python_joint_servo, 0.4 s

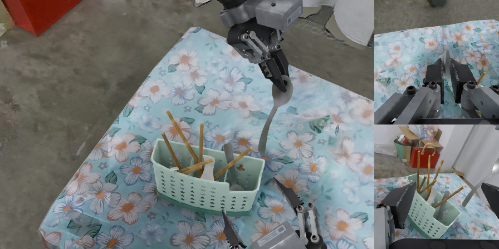R joints 22 4 -92 117 42 24 -6, 428 -144 300, 57 78 -25, 81 -48 34, 77. L joints -40 -83 94 -48 -79 6 63, 609 -102 321, -11 -65 -75, -99 13 3, 11. Camera 159 -217 868, 47 30 -83, 54 -84 0
right.servo_j([0.387, 0.076, -1.607, 2.044, 0.733, 0.419, -0.102])
right.gripper.move(0.077)
left.servo_j([-0.703, -1.441, 1.648, -0.830, -1.376, 0.106, 1.102])
left.gripper.move(0.011)

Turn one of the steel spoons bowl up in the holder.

right.servo_j([0.442, 0.077, -1.565, 2.063, 0.982, 0.211, -0.248])
right.gripper.move(0.091)
left.servo_j([-0.701, -1.441, 1.647, -0.830, -1.376, 0.108, 1.102])
left.gripper.move(0.000)
